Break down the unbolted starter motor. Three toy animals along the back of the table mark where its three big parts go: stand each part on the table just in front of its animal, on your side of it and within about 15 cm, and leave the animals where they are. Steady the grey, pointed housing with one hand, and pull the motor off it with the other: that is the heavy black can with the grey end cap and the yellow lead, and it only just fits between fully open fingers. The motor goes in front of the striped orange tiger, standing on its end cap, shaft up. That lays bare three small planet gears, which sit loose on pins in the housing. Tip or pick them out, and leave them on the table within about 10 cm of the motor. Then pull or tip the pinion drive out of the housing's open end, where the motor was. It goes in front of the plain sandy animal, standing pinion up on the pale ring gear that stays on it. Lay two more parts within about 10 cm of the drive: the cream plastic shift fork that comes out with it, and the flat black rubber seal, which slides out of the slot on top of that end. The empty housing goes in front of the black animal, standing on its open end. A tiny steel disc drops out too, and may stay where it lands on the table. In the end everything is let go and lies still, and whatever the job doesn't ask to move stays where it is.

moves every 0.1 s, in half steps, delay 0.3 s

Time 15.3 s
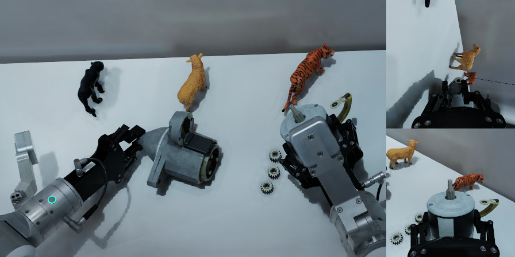C561 R509668331473537589590477537068e558625201 L442676340556536575520407530021e369644218

R491506509514512525490 L465502535502508498490
R490506503507506515490 L478502522
R492506503505504510490 L482500520502502500490
R492504505507504511490e478522496 L485502515502504498490
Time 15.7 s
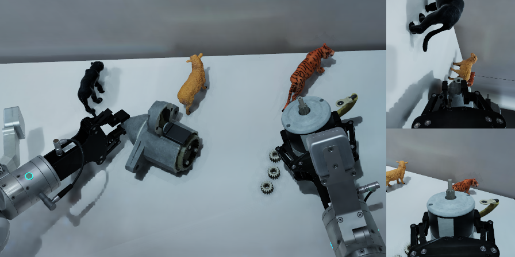C561 R509669334478521595597491524068e552631200 L435676347564533570521406525021e369639225

R490504503507504511490e478520496 L481502516
R490508497503502508490 L483502513500502498490
R492508497 L487502511
R492508499502500504490 L487502513
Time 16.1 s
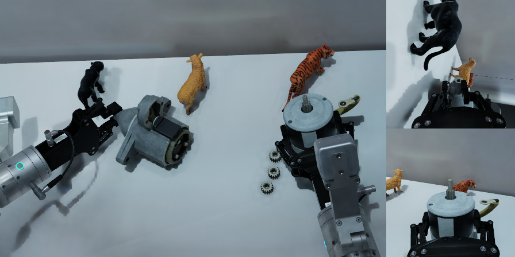C561 R509670335482516597598497519068e548635200 L431675351566531568521405523021e370636230

R490510499 L489500511500500500490
R488512497 L491500507
R490510495 L492502505
R488504495 L496502502
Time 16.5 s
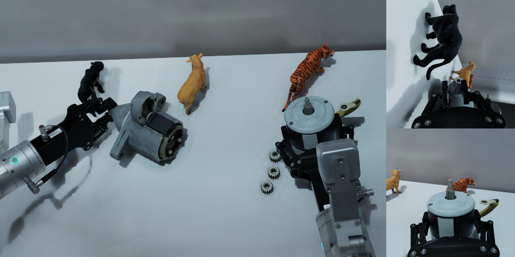C561 R509672336483515598599499517068e546637200 L429675353567530567521405522021e370634232

R488500495
R488500495
R486500495
R488500495
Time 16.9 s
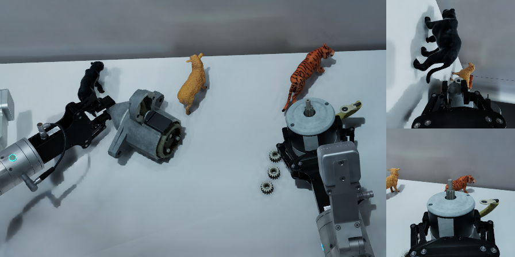C561 R509673336484514598599500516068e545637200 L429675354567530567521405522021e371633233

R490500497
R492500499
R496500498
hold
hold
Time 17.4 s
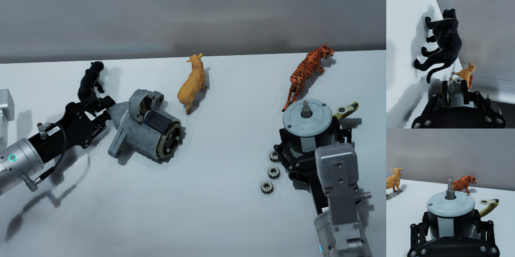C561 R508673335483514598598500517068e545637200 L428675354567530567521405522021e371633233

hold
hold
R500502498500500500507 L500494498508502501490
R500502496 L502490498514502503490
R501502494 L508484495522502504490
